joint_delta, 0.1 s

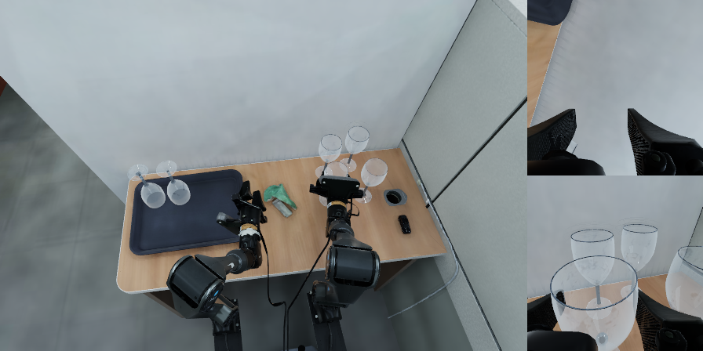R joints -17 82 -21 1 -38 0, 359 -246 161, 93 -24 -28, -25 -97 -1, 75. L joints -45 82 -16 -41 -64 -102, 322 35 194, 99 -11 -6, 10 49 87, 55. Camera -173 26 1047, 54 -4 -84, -11 -99 -3

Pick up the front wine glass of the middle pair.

R507445475479580548489 L500500500500500500501
